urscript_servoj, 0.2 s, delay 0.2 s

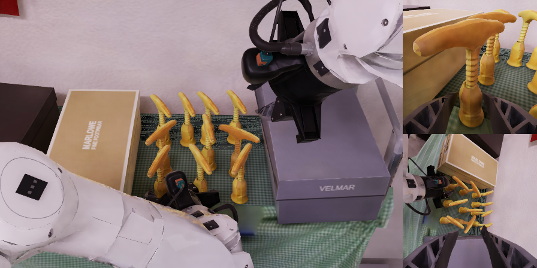R joints 56 -52 -34 -97 55 24 49, 487 -53 330, 48 39 -78, 81 16 57, 35. L joints -12 -85 48 -89 -141 -42 73, 573 103 37, 82 39 -42, 42 -91 -1, 38. Camera 14 5 728, 71 3 -70, 3 -100 -2
servoj([0.9818, -0.9012, -0.6010, -1.7003, 0.9615, 0.4249, 0.8565]) # right
rq_move(154) # right
servoj([-0.2069, -1.4765, 0.8328, -1.5532, -2.4655, -0.7387, 1.2772]) # left
rq_move(145) # left

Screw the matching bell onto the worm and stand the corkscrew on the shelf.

rq_move(150) # right
servoj([-0.2170, -1.4782, 0.8309, -1.5735, -2.4661, -0.7490, 1.2920]) # left
rq_move(140) # left
